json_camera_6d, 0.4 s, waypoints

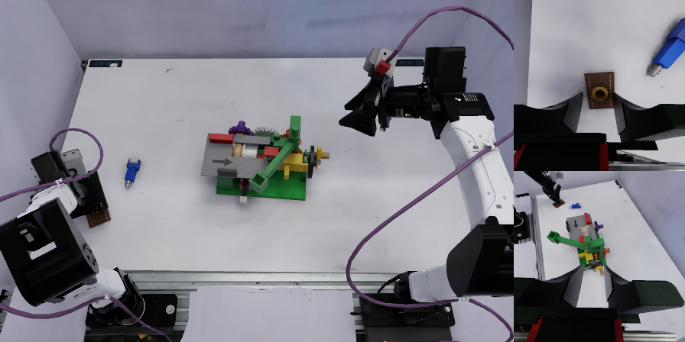R 185 -120 813, -87 -12 47, 36 -82 45, 38. L -429 93 1021, -16 2 99, 94 -30 16, 57. Camera 955, -2 -48 -88
{"right": {"position": [0.185, -0.120, 0.813], "rotation": [-0.335, -0.560, -0.758, 0.357, -0.819, 0.448], "gripper": 0.038}, "left": {"position": [-0.429, 0.093, 1.021], "rotation": [-0.301, -0.953, -0.029, 0.939, -0.301, 0.163], "gripper": 0.057}}

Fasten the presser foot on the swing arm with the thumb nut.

{"right": {"position": [0.184, -0.120, 0.813], "rotation": [-0.335, -0.563, -0.756, 0.358, -0.818, 0.450], "gripper": 0.039}, "left": {"position": [-0.426, 0.091, 1.023], "rotation": [-0.301, -0.953, -0.033, 0.942, -0.303, 0.145], "gripper": 0.017}}
